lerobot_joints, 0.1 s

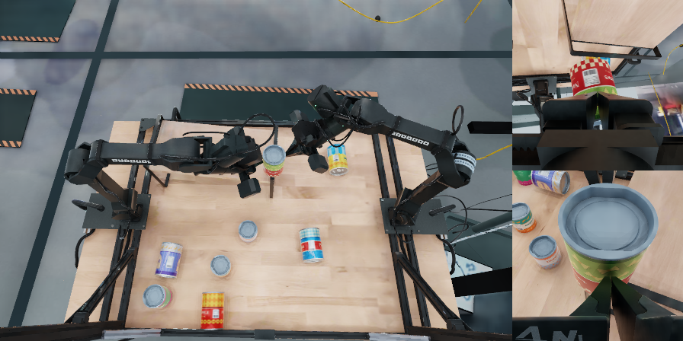R joints -28 90 84 -46 -32 -34, 112 -59 264, -22 71 -67, 96 29 0, 0. L joints 6 89 81 -35 -17 0, 84 25 263, 35 -67 -65, 94 29 20, 0. Camera -302 30 1035, 42 0 -91, 2 -100 0
{"right_j1.pos": -28.0, "right_j2.pos": 90.2, "right_j3.pos": 84.2, "right_j4.pos": -45.7, "right_j5.pos": -31.8, "right_j6.pos": -34.0, "right_grip.pos": 0, "left_j1.pos": 5.8, "left_j2.pos": 89.0, "left_j3.pos": 81.2, "left_j4.pos": -35.0, "left_j5.pos": -17.1, "left_j6.pos": -0.1, "left_grip.pos": 0}

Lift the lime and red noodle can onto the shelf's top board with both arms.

{"right_j1.pos": -27.4, "right_j2.pos": 98.3, "right_j3.pos": 92.8, "right_j4.pos": -43.0, "right_j5.pos": -28.0, "right_j6.pos": -28.6, "right_grip.pos": 0, "left_j1.pos": 16.6, "left_j2.pos": 80.9, "left_j3.pos": 73.1, "left_j4.pos": -33.0, "left_j5.pos": -4.7, "left_j6.pos": 11.1, "left_grip.pos": 0}
